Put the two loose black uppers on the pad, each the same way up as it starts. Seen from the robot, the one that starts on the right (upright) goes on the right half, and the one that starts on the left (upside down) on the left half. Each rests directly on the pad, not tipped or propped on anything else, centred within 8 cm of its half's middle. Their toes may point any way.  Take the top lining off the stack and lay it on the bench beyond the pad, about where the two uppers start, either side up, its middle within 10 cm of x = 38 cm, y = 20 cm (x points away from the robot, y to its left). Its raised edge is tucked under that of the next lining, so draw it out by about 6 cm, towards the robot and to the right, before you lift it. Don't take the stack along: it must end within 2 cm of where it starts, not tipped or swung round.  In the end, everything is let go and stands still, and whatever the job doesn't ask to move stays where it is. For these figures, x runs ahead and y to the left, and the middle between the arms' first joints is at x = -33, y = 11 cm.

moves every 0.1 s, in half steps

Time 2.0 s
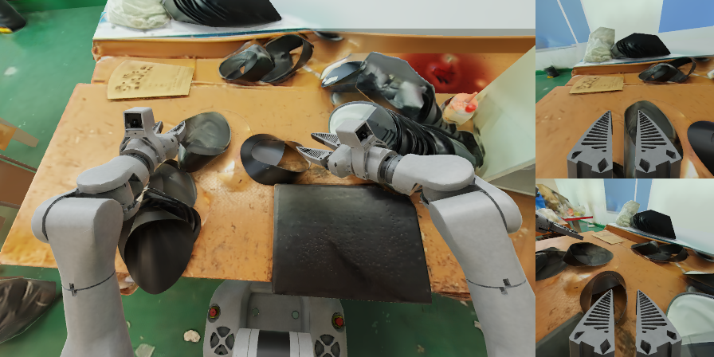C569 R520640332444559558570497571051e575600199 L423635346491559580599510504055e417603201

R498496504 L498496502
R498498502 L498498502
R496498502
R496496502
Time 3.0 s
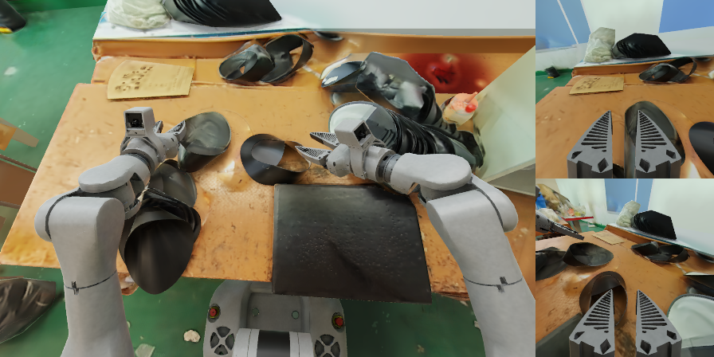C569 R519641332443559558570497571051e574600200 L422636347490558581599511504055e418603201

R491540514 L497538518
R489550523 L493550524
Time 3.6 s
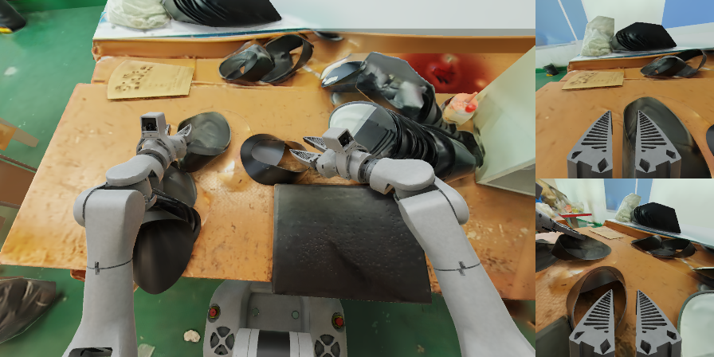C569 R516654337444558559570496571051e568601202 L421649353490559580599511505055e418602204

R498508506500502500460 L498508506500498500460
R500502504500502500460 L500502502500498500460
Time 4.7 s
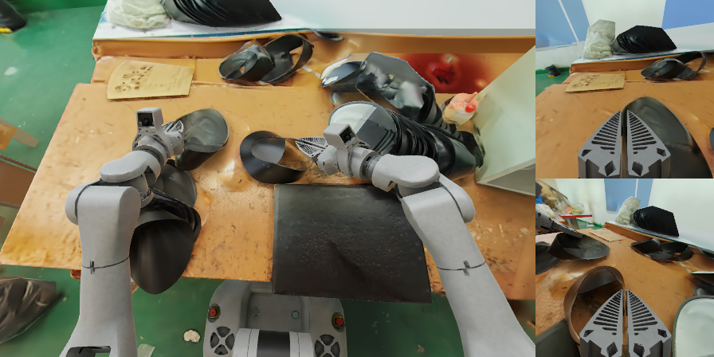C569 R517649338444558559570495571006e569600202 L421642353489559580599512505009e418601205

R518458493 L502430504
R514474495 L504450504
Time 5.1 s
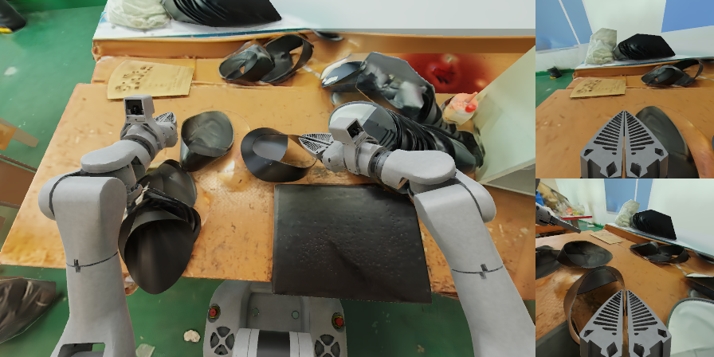C569 R518644337444558559570495571006e571600202 L421634353489559580599512506000e418600208

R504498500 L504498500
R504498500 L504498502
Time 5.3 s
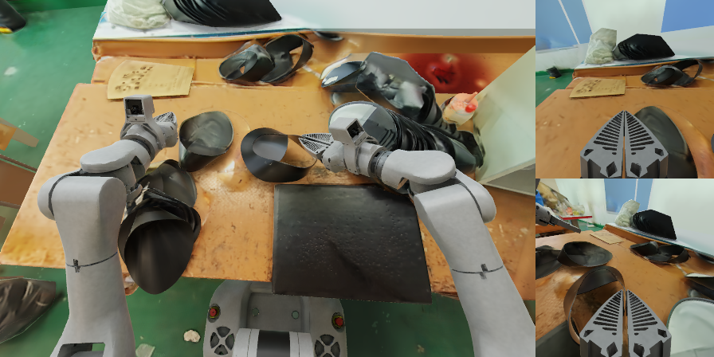C569 R518644337444558559570495571006e571600202 L421634353489559580599511505000e418600208

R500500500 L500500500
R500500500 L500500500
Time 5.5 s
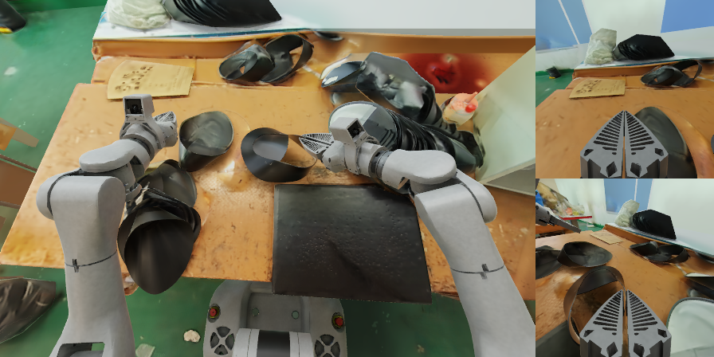C569 R518644337444558559570496571006e571600202 L421634354489559580599511505000e418600208

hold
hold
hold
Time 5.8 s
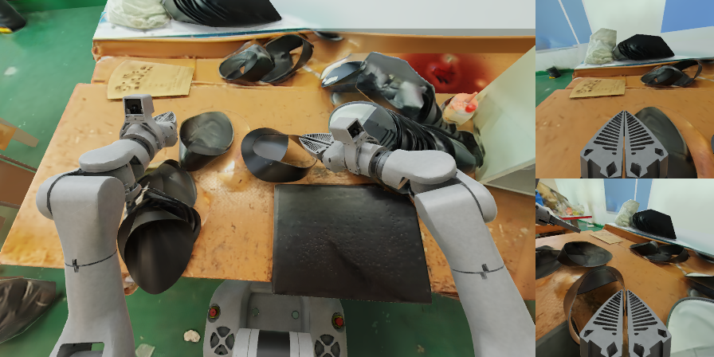C569 R518644337444558559570496571006e571600202 L421634354489559580599511505000e418600208

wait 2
L504502494500502500515
L508502490500502500515
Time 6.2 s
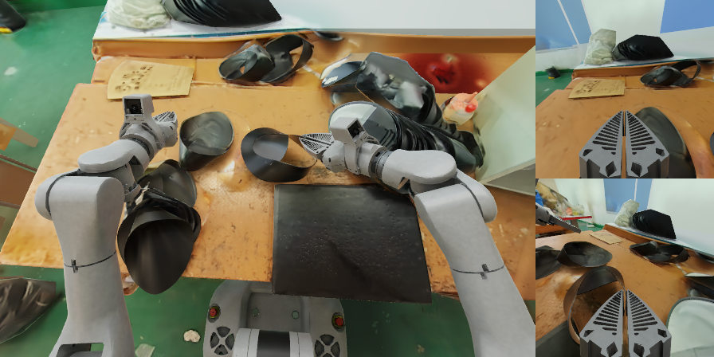C569 R518644337444558559570496571006e571600202 L421633353490558580599511505007e418600207

L511506479500504500540
L517510473500508500533
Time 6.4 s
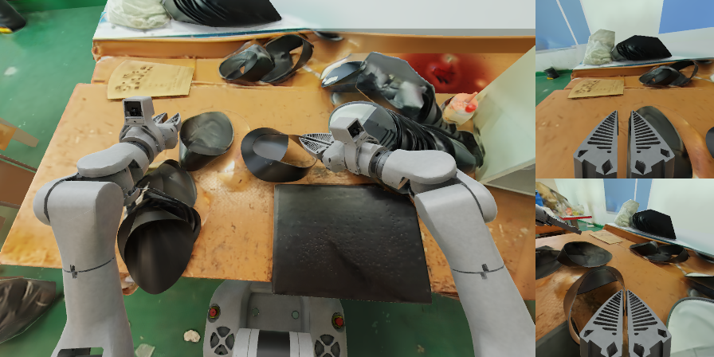C569 R518644337444558559570496571006e571600202 L423633351491558581599511503034e417601206

L513512477500506500529
L507510484498504502515
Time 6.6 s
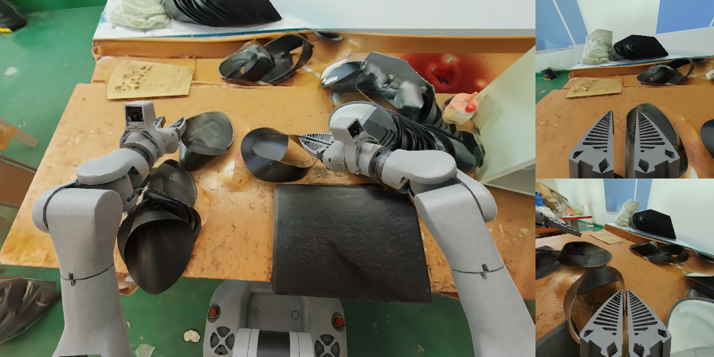C569 R518644337444558559570496571006e571600202 L424634349493558581599511501052e416601204

L506506492498502502507
L502502496
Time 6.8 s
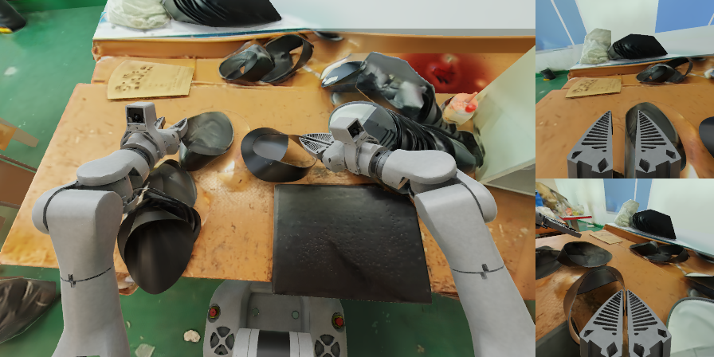C569 R518644337444558559570496571006e571600202 L424635349493559581599511500055e416601203

hold
hold
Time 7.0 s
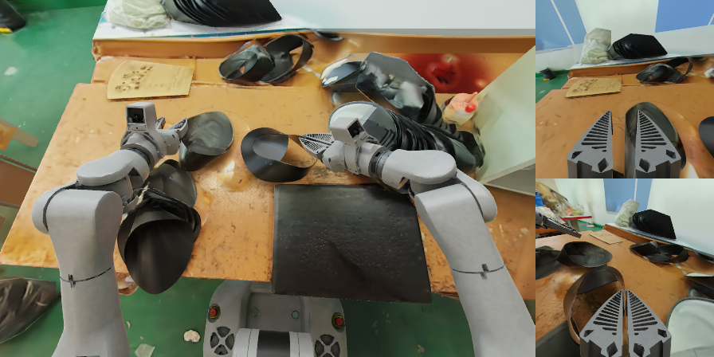C569 R518644337444558559570496571006e571600202 L424635349493559581599511500055e416602203

hold
L500512502
L498522506
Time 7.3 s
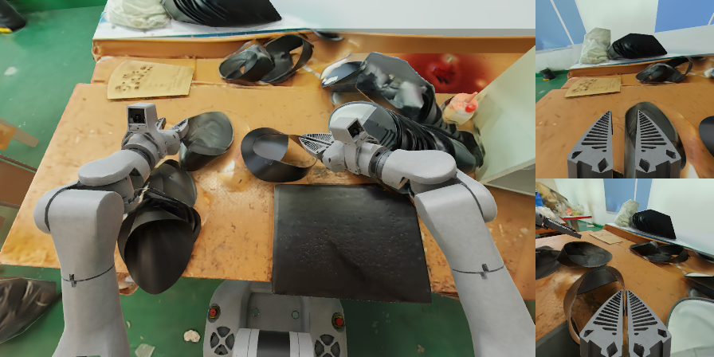C569 R518644337444558559570496571006e571600202 L424636349493559580599511500055e416602203

L497540514502500500500
L497550518
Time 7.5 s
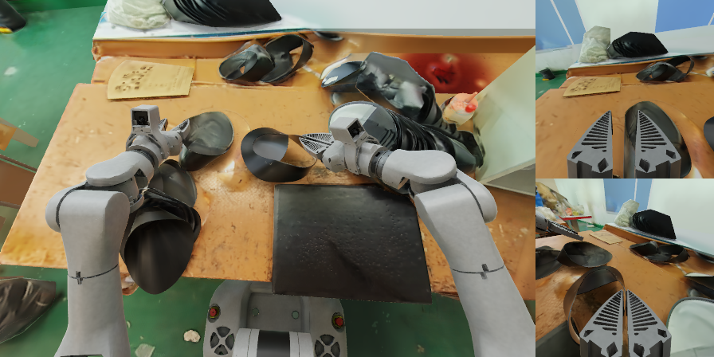C569 R518644337444558559570496571006e571600202 L424640351493558581599511500055e416602203

L497554516
L497546516
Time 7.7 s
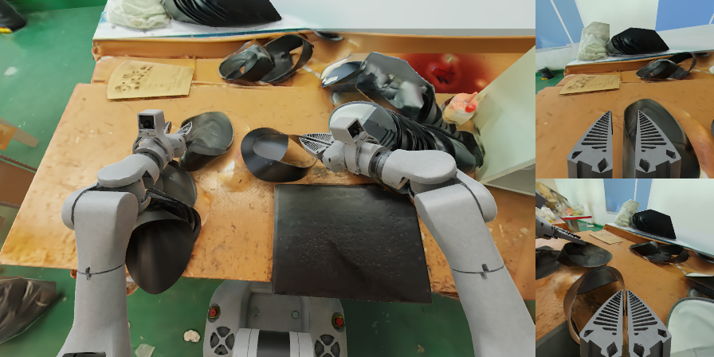C569 R518644337444558559570496571006e571600202 L424645352493559581599511500055e416602203

L497532512
L498518510
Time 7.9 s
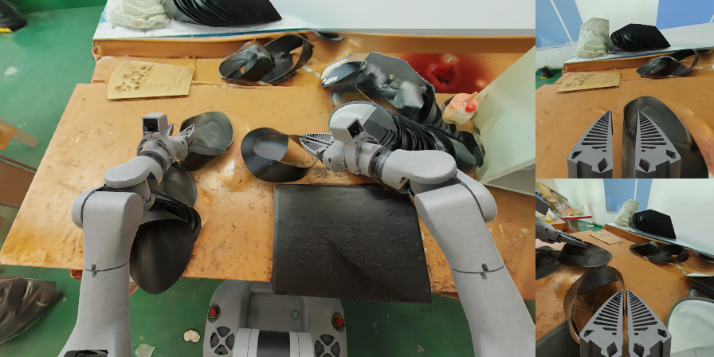C569 R518644337444558559570496571006e571600202 L424649353493559581599511500055e416602203

L498504508502500500460
L498498506502500500460
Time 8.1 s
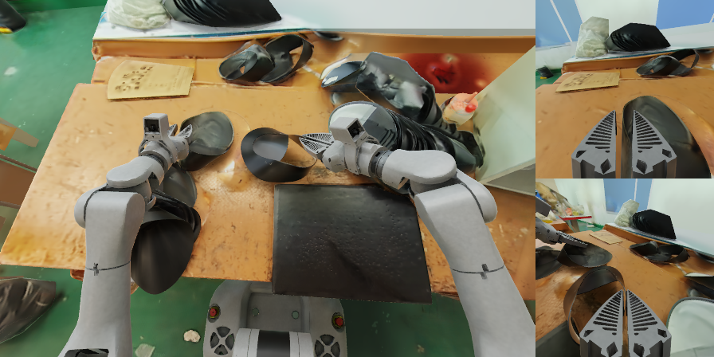C569 R518644337444558559570496571006e571600202 L424649353494559581599511500023e416602203

L498496504500500500464
L498496504500500500489
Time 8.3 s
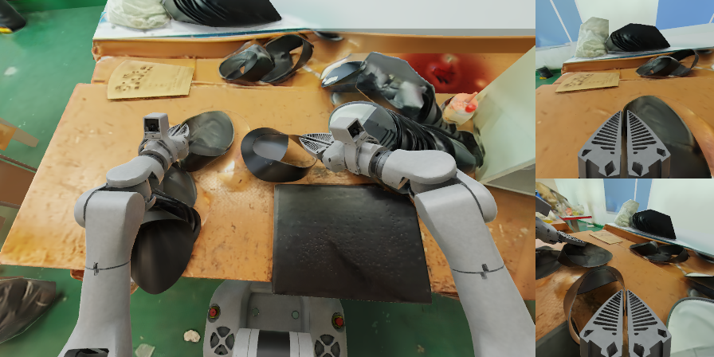C569 R518644337444558559571496571006e571600202 L424649353494559581599511500008e416602203

L498496502500500500493
L496498502500500500493
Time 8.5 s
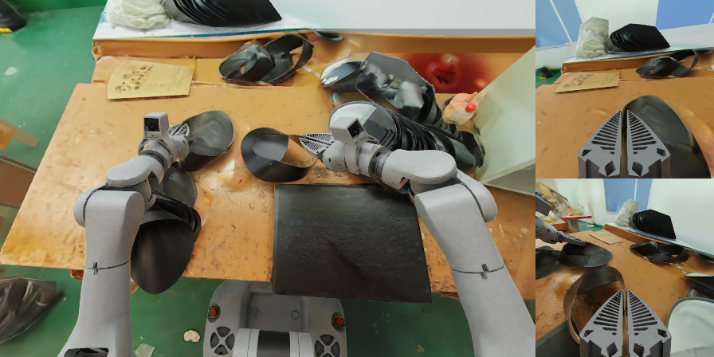C569 R518644337444558559571496571006e571600202 L424649354494559581599510500008e416602203

L496498502500500500493
L498484500
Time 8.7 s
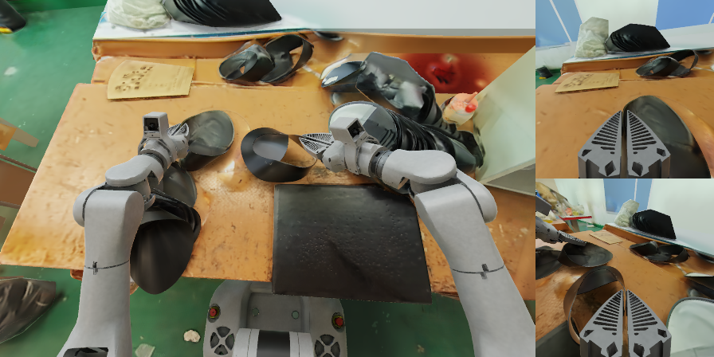C569 R518644337444558559571496571006e571600202 L424649354494559581599510500008e416602204

L498470500
L498442502
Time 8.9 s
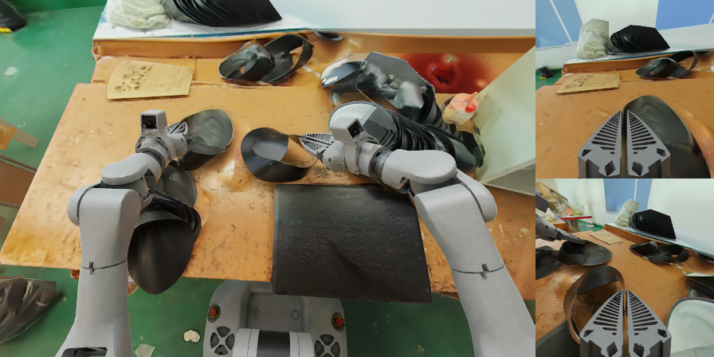C569 R518644337444558559571496571006e571600202 L424645353494559580599510500008e416601204

L498422502
L500430502
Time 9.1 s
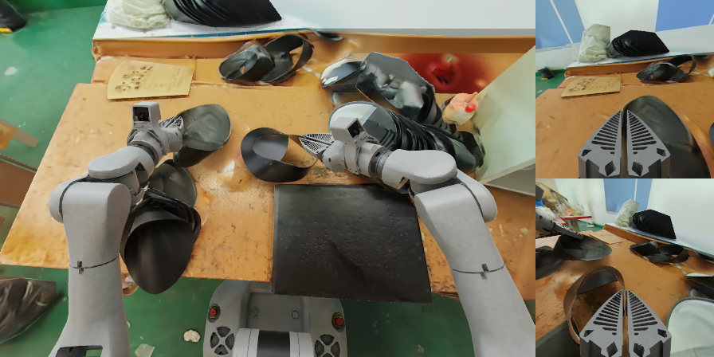C569 R518644337444558559571496571006e571600202 L423638353494559581599511500008e416600206

L502450502
L504476502
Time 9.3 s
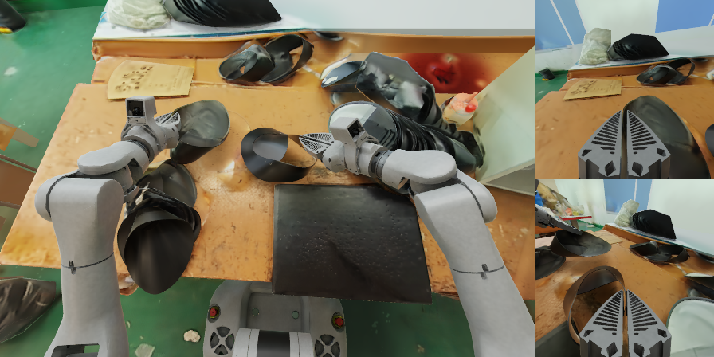C569 R518644337444558559571496571006e571600202 L423634353493559581599511500008e416599207

L504488502
L504496500
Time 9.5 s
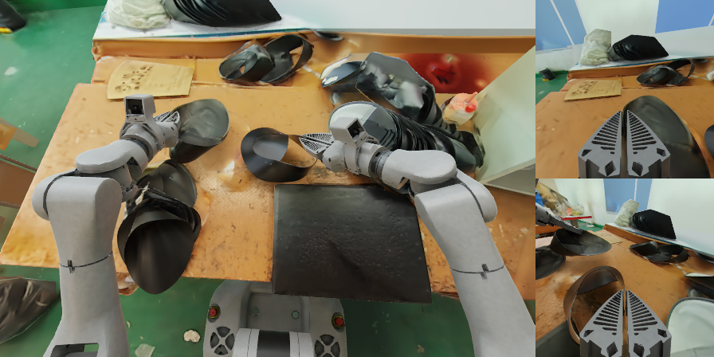C569 R518644337444558559571496571006e571600202 L423634354493559581599511500008e416599207

L504498500
hold
L504498500
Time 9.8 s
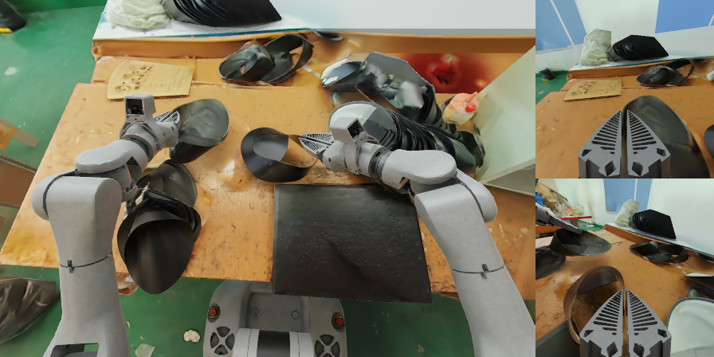C569 R518644337444558559571496571006e571600202 L423633354494559581599511500008e416599207

hold
hold
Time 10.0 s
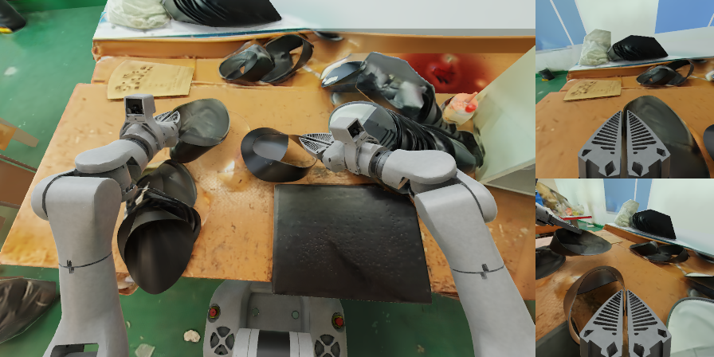C569 R518644337444558559571496571006e571600202 L424633354494559581599511500008e416599207

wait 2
R513500487500502500494 L513500487
R525498473500506500494 L527500477500502500493
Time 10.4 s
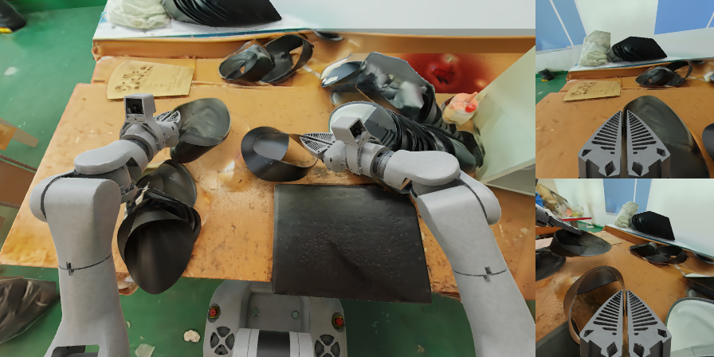C569 R520642336444557560571496570006e572601200 L425632353494558581599510499008e416600206

R555506439500514498494 L557506445500504500493
R578508412498520498494 L580508420498506500493
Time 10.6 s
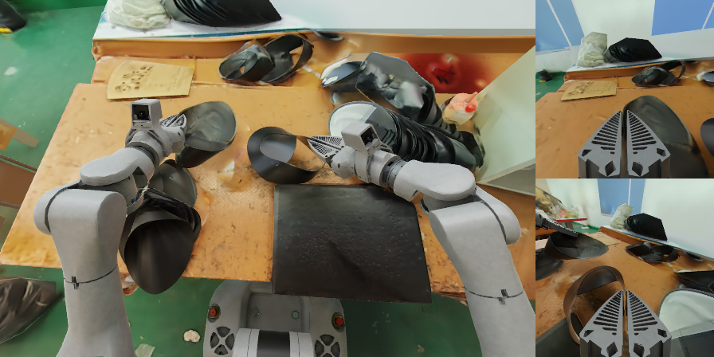C569 R527640331449556565576495565006e575603193 L432632347496558581599510497008e419603203

R589518390496522498494 L596512405498508500493
R584520384496522500494 L593512403498506502493
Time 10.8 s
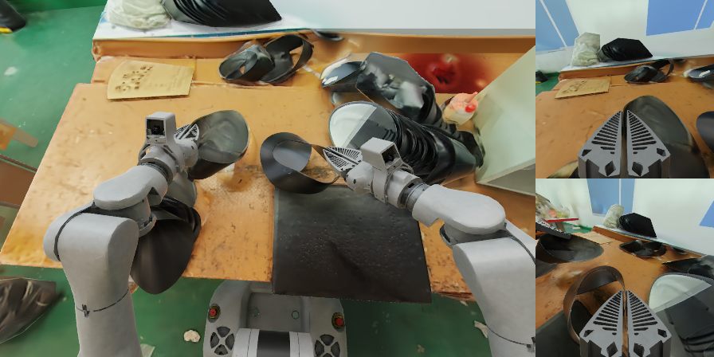C569 R537639321454556569581495558006e577606181 L443632338499558581599510494008e422606197

R584522382494522500494 L593514401498506502493
R582522382494522500494 L593512401498506500493
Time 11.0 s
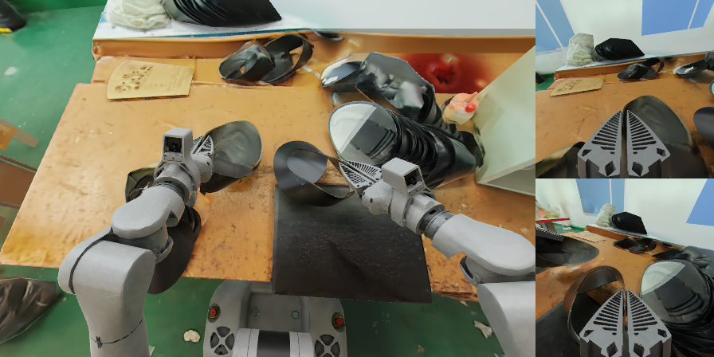C569 R547639311461557572586495551006e578607169 L453632328501558581599511491008e427609190

R582520384496522500494 L591514401496504500493
R580520384496522500494 L591514401496504500493
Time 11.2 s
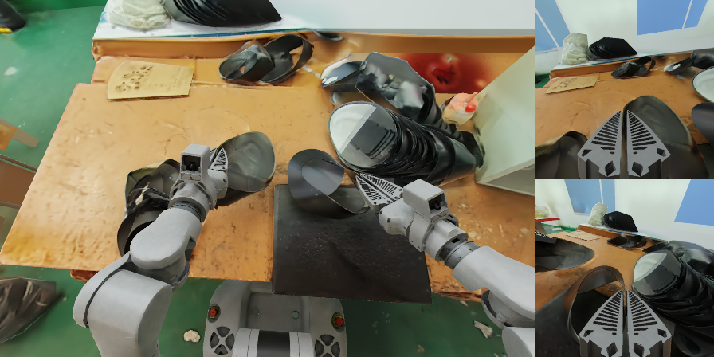C569 R556639301467557576590495543006e578608156 L463633319503559581599511489008e431611184

R580520384496522500494 L593512401498506500493
R580520384496522502494 L591514401498506500493
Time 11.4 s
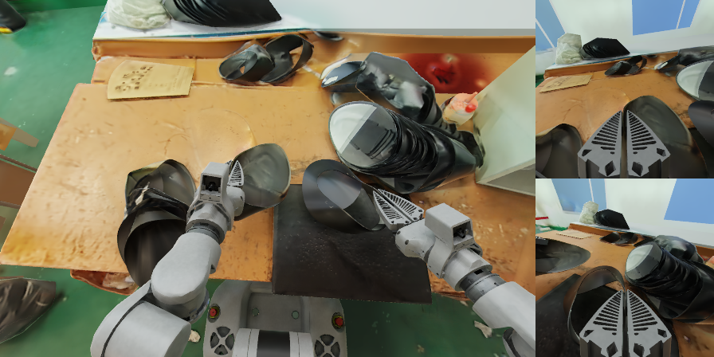C569 R566640290474557578593495535006e576606144 L474633309505559581598510486008e435612178

R581516388496522502494 L589516404498506500493
R581514390496524502494 L588516406498504498493
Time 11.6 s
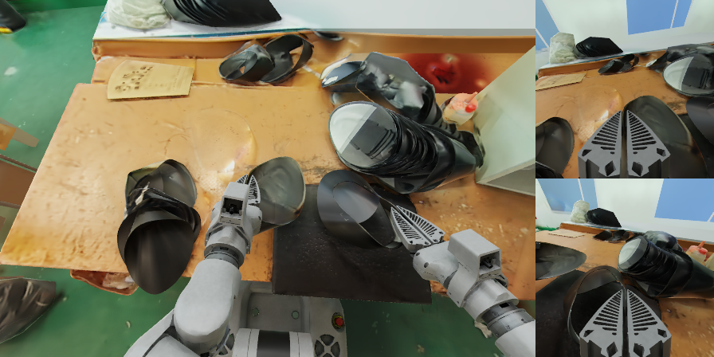C569 R576641280480558579596495527006e572604133 L484634299508559580598510483008e439613171

R583512392498524502494 L590514406498504498493
R585512392498524502494 L590514406498504500493
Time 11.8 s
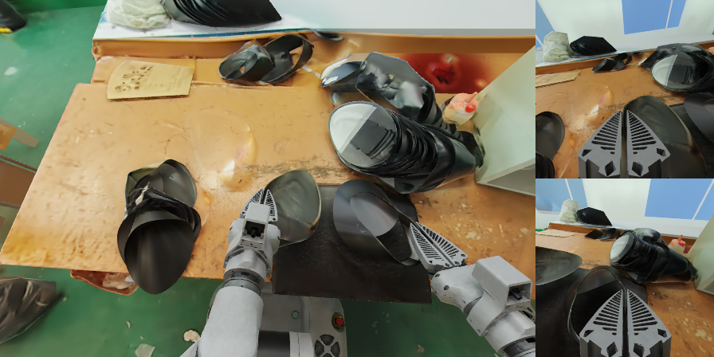C569 R585641269488558581598496518006e567600123 L494635290510560580598510481008e442613164

R573518402498522502494 L578518416498504500493
R564522413498520502494 L569522427498504500493
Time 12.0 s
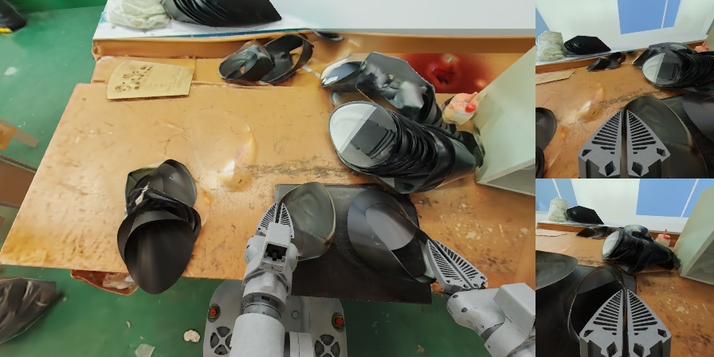C569 R593643260494558581599496510006e563597116 L503637282512560579597509478008e445612158

R537530446500510500494 L538534454
R515540473 L513542479
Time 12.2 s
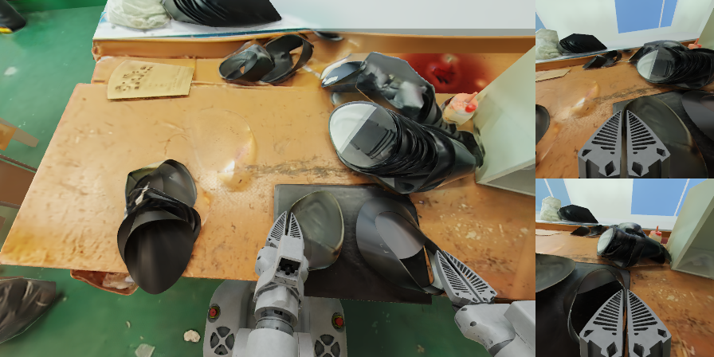C569 R597646256496558581600496507006e560595112 L507640278513560579597509478007e445611154

R502534490 L498534494
R496522496 L496524498
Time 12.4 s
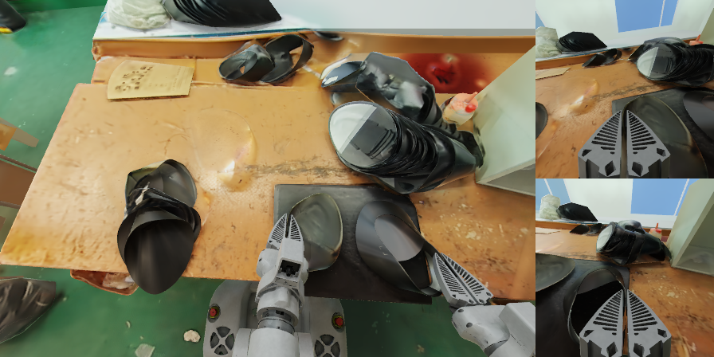C569 R597649255496558581600496507006e559594112 L507643277512561579597509478007e444611153

R494510500 L496512500
R496504500 L498504500
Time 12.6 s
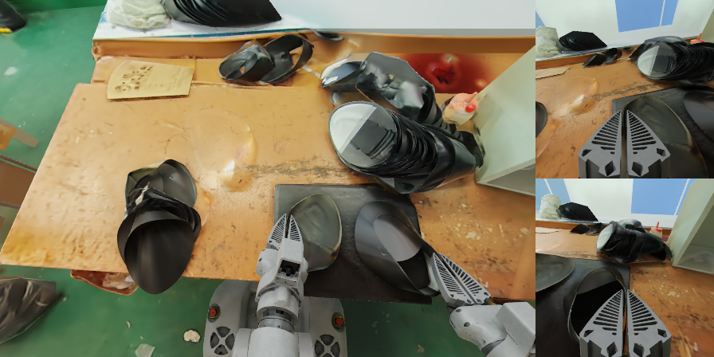C569 R597649255496558581600496507006e559594111 L507644277512561579597509478007e444611153

R496502500
R496502500
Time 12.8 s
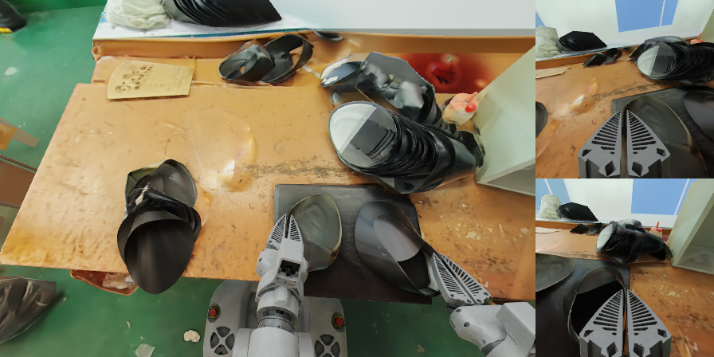C569 R597649255496558581600496507006e559594111 L507644277512561579597509478007e444611153

R496502500
R496502500
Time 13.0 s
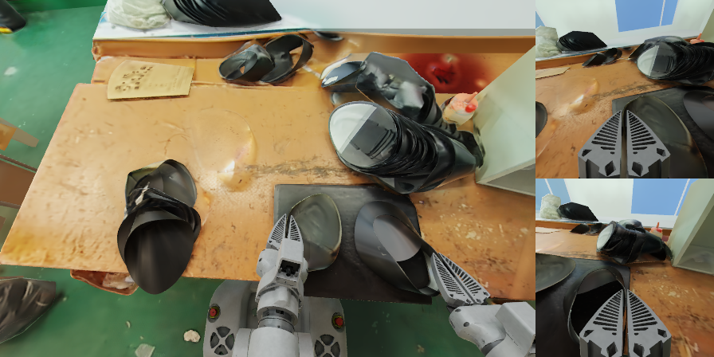C569 R597649255496558581600496508006e559594111 L507644277512561579597509478007e444611153

hold
hold
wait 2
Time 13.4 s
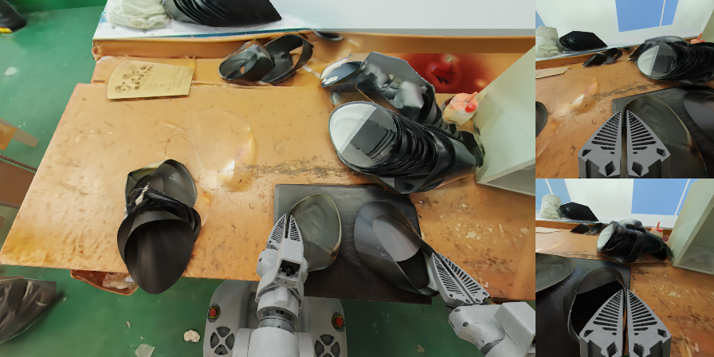C569 R597650255496558581600496508006e559594111 L507644277512561579597509478007e444611153

R500500500500500500538 L498500500502500500514
R500500500500500500538 L498500500502500500507
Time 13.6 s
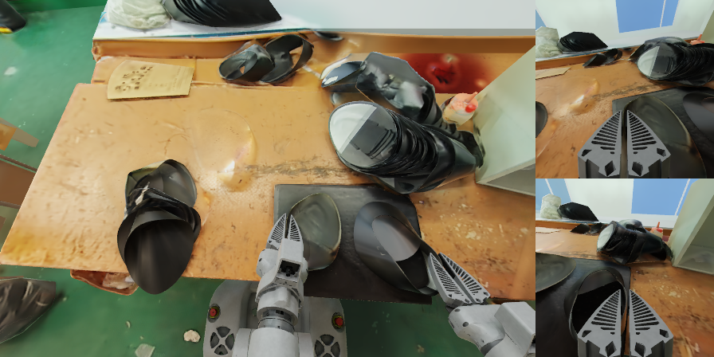C569 R597650255496558581600496508026e559594111 L507644277512560579597509478012e444611152

R500500500500500500528 L498502498500500500505
R500500500500500500506
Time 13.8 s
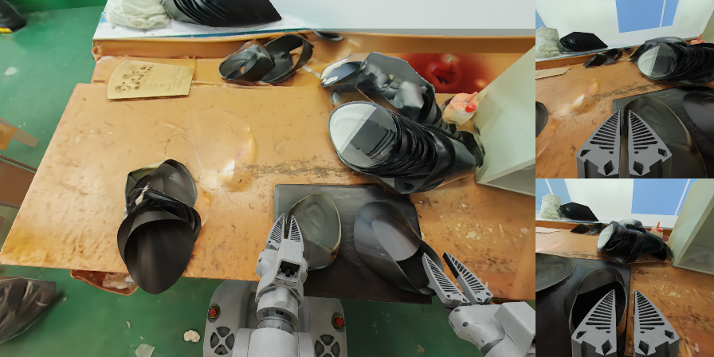C569 R597650255496558581600496508041e559594111 L506644277512560579597509478015e444611152

hold
hold
hold
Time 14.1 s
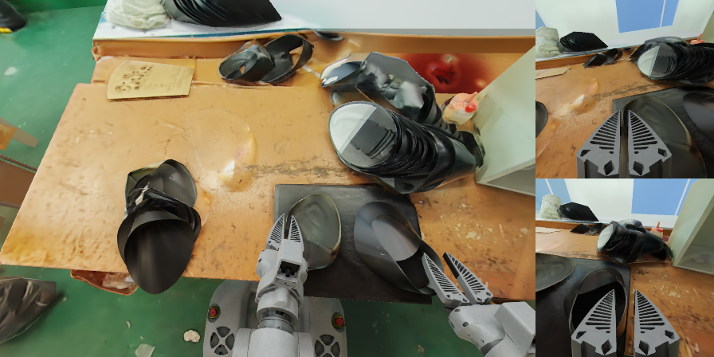C569 R597650255496558581600496508042e559594111 L506644277512560579597509478014e444611152

R500490498 L500488500502500500532
R500478496502500502500 L500476498502500500532
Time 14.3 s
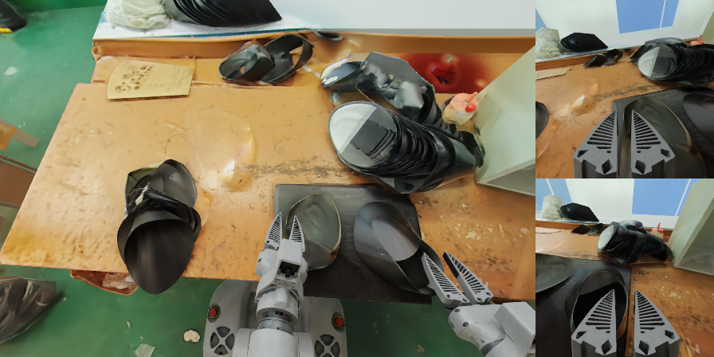C569 R596648255495557582600496508042e558594111 L506643277512559580597509478036e444611152

R503454488506502502500 L500450494506500500517
R503436484508502500500 L500428494508500500500
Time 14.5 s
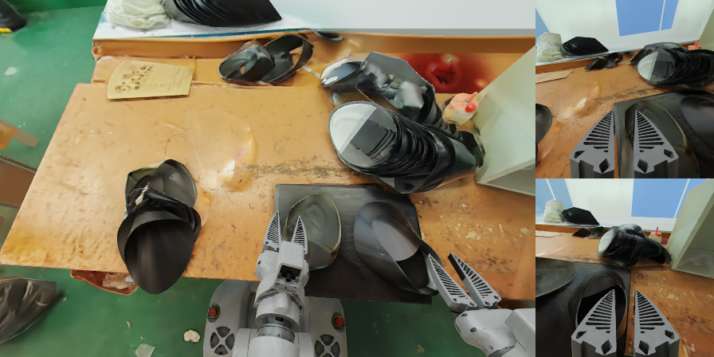C569 R597643254496556583600496508042e557593109 L507637276512558581597510479044e444611152

R501418480510502500500 L476434491510502504500
R501410478514500501500 L451446490510502510500
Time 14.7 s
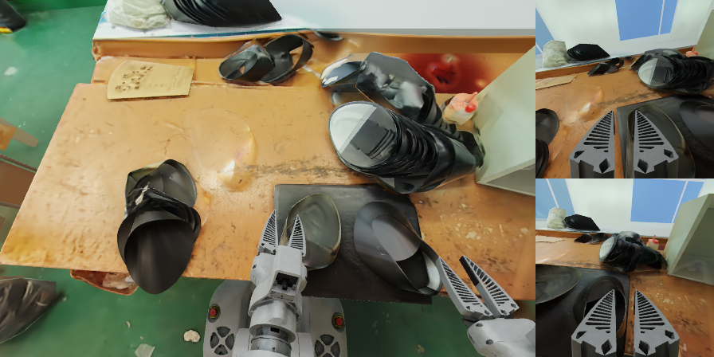C569 R596634252496552585600496507042e555591107 L503630276511555583597512479044e442611152

R501418478516500501500 L413478482509502520500
R503428478516502501500 L387502477505504526500
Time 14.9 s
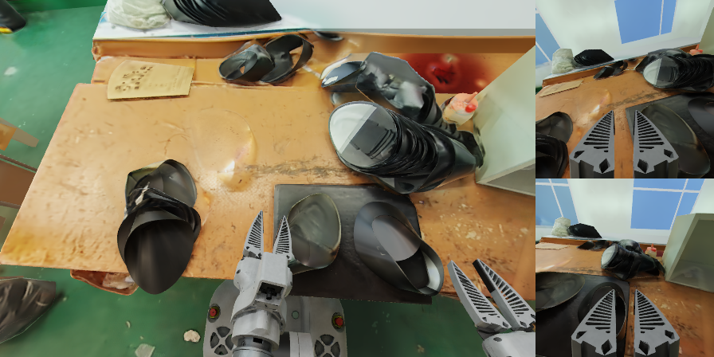C569 R596626250495547588600496507042e553588104 L493628274508553585596520479044e434611151

R501450482510502502500 L375514476505506530495
R503468488506500500500 L375512474505506530495
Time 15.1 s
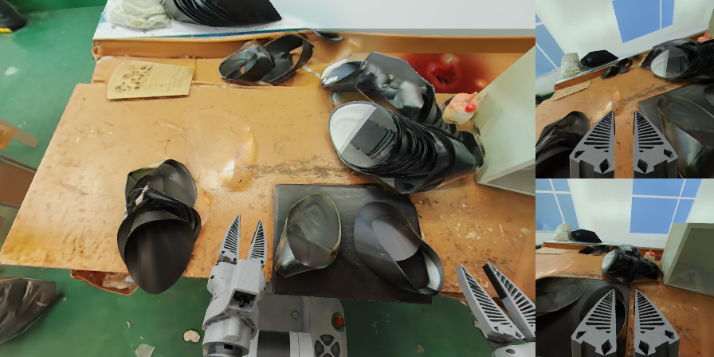C569 R596622248495544590600496507042e550587103 L480630272503552585593530478041e423609148

R504484494 L379512474505506528494e387454447
R502492498 L381512474507506528500e391438437
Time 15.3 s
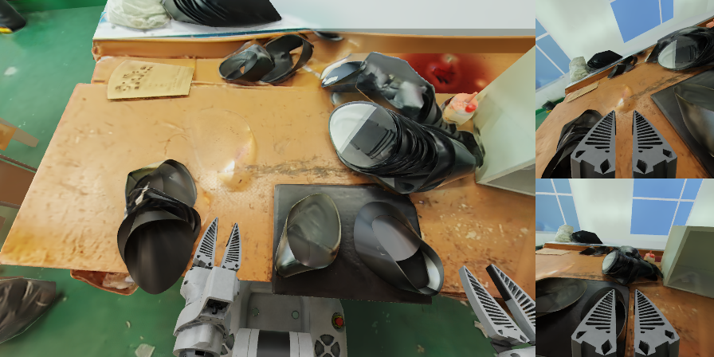C569 R596621248495543590600496507042e550586102 L466630271499549587589540478038e412604143

R502496500 L386518469505506528495
R504496500 L386522467503506528500
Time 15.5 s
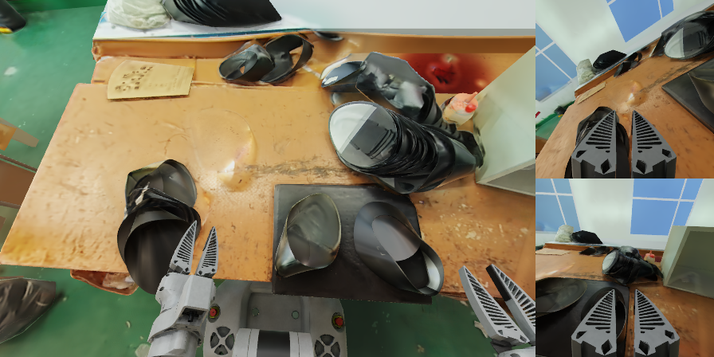C569 R596621248495543590600496508042e550586102 L453631269494546588584550479034e401596137

R504498500 L388524467503508528500
R504498500 L394532465503508526500
